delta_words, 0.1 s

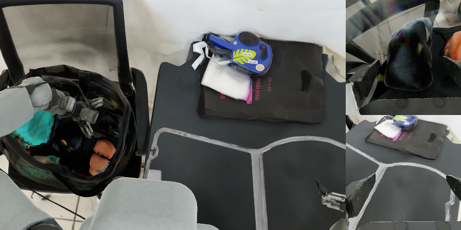R 423 1167 321, -25 60 76, 95 1 30, 100. L -216 1452 583, 64 77 0, -31 26 -92, 89. Camera 1390, 0 92 39, 100 0 0

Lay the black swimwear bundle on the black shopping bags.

L right 4 down 6 near 1 tipaway 0 close 5
